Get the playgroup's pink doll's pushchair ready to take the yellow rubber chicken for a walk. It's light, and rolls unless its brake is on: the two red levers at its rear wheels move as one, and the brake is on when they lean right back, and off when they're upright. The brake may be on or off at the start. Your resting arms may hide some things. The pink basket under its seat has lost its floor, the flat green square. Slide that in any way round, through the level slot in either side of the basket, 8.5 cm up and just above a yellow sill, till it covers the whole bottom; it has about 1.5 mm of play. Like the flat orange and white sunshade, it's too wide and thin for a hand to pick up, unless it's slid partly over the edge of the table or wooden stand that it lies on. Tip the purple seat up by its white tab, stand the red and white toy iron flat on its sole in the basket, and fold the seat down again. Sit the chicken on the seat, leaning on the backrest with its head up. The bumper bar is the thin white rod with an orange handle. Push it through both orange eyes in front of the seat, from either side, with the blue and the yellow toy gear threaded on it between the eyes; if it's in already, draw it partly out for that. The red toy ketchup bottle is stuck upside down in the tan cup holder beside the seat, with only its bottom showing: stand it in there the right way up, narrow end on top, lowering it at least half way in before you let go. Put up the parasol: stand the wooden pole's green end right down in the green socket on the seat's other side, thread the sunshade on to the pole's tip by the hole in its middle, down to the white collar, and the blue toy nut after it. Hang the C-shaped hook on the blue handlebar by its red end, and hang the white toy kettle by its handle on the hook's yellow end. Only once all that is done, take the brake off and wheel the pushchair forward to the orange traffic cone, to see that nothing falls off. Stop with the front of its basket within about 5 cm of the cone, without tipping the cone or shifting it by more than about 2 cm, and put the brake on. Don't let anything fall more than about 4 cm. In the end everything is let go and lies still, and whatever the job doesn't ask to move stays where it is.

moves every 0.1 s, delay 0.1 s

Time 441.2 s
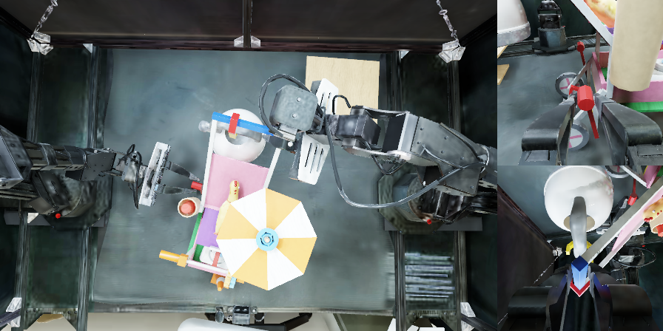C585 R514633274429568518474499403015 L474683256596500473473499404017

R499502500 L507509525
R499502500 L506507523
L504505516
R499502501 L503502511
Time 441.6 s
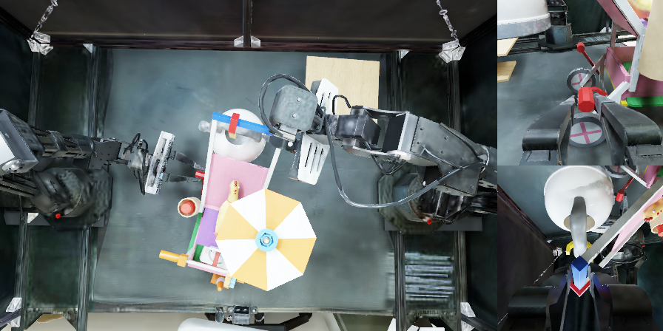C585 R514633274429568518474499403015 L476685262596500473473499404017

R499502500 L502501508
R499503500 L502500508500498499500
R499503500 L502500508
R499503500 L502501508
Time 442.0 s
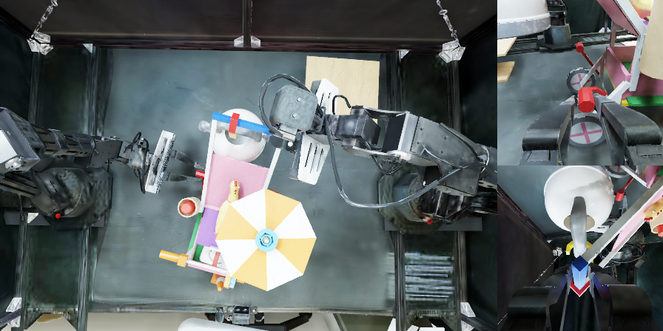C585 R514633274429568518474499403015 L476685262596500472472499404017

R499503500 L502501508
R499502500 L501501508
R499503500 L501501508
R499502500 L501501508
R499502500 L501501508
R499502500 L502501509
R500503501 L501501507
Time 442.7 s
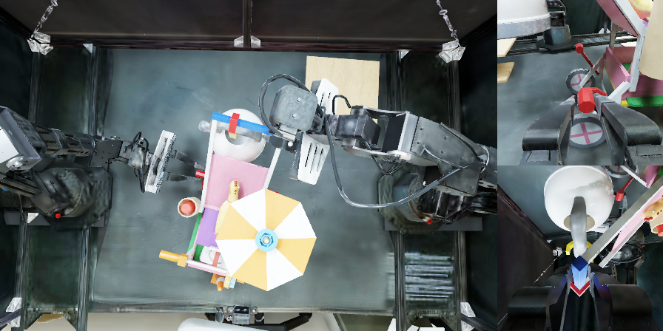C585 R514633274429568518474499403015 L476685262596499471471499404017

R499502500 L502501507
R500502500 L501501507
L501500507
R499502500 L501500507
R499502500 L501500507
R500502500 L501501507
R500502500 L501501507
L501501507
R500502500 L501500507
R500502500 L501500507
L501500507
L501500507
L501501507
L501500507
L501500507
L501501506
L501501506
R500500500500500500523 L501500506500498500522
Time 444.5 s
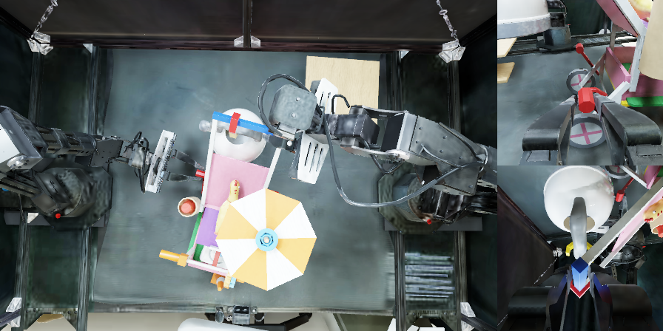C585 R514634274429568518474499403015 L476685262596499471471499404017

R499501500499500499523 L501500506500498500522
R500500500500500500514 L501501503500499500512
L500501498
R500496501 L500501498
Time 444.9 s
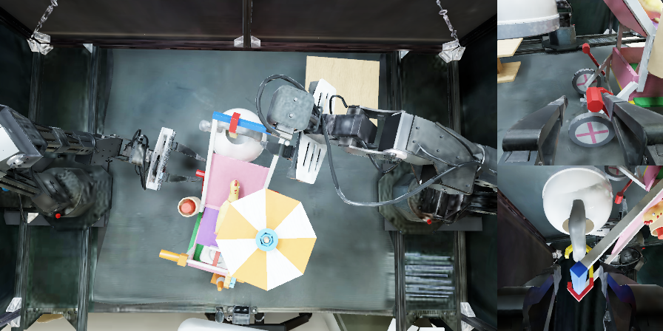C585 R514635274430569517474498403037 L476685264597499474474499403038

R501497501 L500500497
R501497501 L500501498
R517479497 L478501502
R532461493501501502500 L456501507
R534457493501501503500 L454501508
R526463495501501503500 L464500503
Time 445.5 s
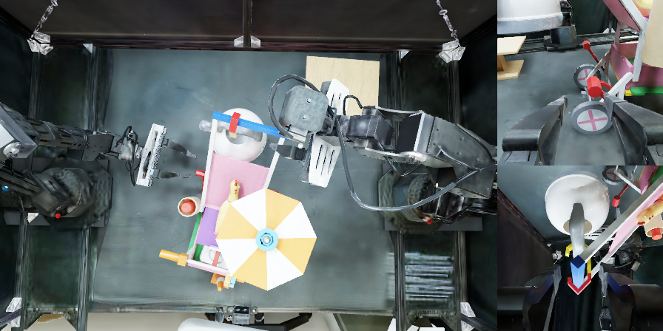C585 R519630272430569517475498403037 L468685268597498475475500403038

R515478499 L481500494
R507486501 L491500492
R503493501 L497499492
R501496501500501501500 L498499492
